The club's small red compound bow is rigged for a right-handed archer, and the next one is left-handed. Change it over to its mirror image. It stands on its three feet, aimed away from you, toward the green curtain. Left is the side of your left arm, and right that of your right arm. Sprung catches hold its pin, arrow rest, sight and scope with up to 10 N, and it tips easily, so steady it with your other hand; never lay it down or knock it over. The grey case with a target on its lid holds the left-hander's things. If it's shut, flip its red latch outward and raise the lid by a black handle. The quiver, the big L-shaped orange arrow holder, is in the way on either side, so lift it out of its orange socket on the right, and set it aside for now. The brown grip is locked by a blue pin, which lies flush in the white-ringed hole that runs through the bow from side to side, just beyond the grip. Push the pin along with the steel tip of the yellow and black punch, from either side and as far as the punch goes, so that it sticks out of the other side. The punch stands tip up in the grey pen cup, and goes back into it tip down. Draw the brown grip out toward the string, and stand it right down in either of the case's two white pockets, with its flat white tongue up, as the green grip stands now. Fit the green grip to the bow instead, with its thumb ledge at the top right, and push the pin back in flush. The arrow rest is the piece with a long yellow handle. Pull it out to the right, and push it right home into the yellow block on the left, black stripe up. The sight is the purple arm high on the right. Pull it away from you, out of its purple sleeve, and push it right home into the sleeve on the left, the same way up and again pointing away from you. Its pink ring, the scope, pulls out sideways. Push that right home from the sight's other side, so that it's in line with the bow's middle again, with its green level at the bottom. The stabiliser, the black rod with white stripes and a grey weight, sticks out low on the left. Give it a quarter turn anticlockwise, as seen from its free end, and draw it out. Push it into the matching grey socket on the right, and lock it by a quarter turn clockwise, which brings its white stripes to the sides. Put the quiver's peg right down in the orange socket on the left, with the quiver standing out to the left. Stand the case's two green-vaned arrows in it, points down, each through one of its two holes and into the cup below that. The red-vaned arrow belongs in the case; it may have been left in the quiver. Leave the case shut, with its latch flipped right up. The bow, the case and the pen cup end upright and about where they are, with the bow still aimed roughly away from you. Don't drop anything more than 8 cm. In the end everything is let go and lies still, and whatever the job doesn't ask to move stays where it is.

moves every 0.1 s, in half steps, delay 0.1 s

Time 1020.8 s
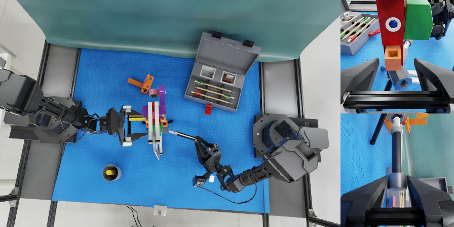C576 R528743288443513581509403521027 L486731301598519504503504400051

R498502506 L511490507
R498502506 L511492507
R498502506 L509492507
L509492507
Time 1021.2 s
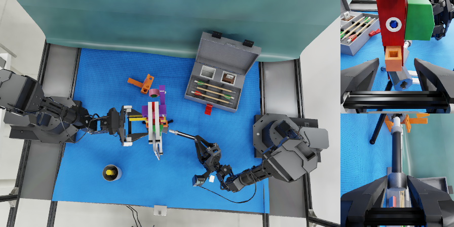C576 R528743289444513582509403522027 L486731301598519504503504400051

L506492506
L504494504
L502496502
L502498500
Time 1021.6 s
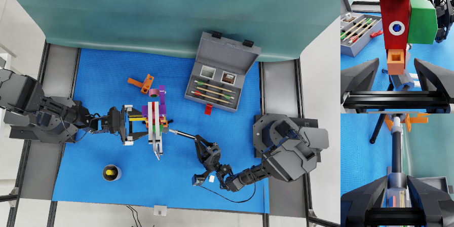C576 R528743289444513582509403522027 L487730302598518505504503400051

L502496500
hold
L500498500500500500460
L500498500500500500460
L500498500500500500462
